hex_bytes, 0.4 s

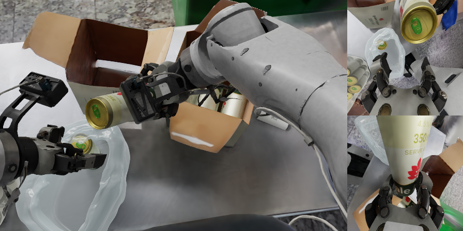R -74 622 258, -73 66 -16, -43 -27 86, 61. L -161 580 152, 45 84 29, 87 -33 -37, 85. Camera 912, 0 94 35, 100 0 0

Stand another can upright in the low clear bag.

91874D9EF6979BE9A1BBA8008008008008008004A4
